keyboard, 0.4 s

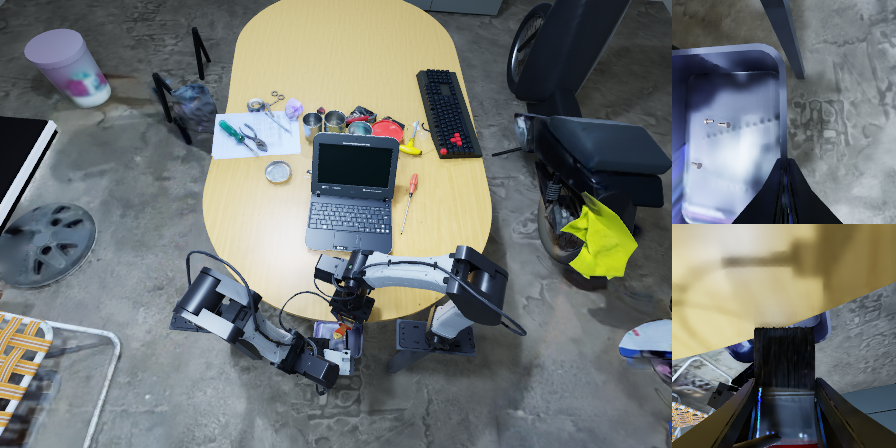R 53 935 209, -9 94 -33, 92 -5 -39, 39. L 14 1039 133, 49 86 17, -5 22 -98, 4. Camera 987, 2 88 47, 100 -2 0

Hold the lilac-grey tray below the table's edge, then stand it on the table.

R> a3 r8 s7 x39 L> x4
